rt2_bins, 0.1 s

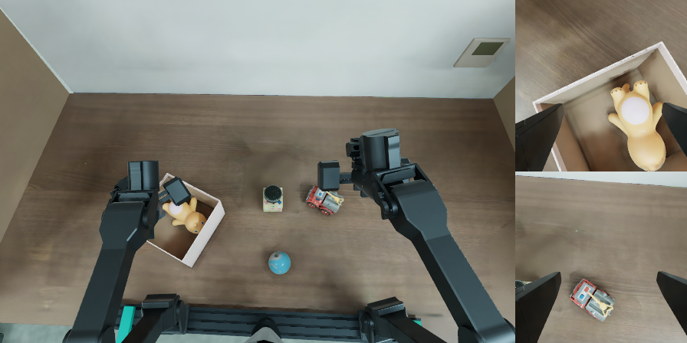R 330 -178 234, 66 5 -75, 8 -100 0, 86. L 253 306 155, 41 30 -86, 61 -80 1, 85. Camera 10 21 832, 45 3 -89, 3 -100 -2

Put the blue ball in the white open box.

0 128 128 128 128 128 128 0 128 128 128 128 128 128 0
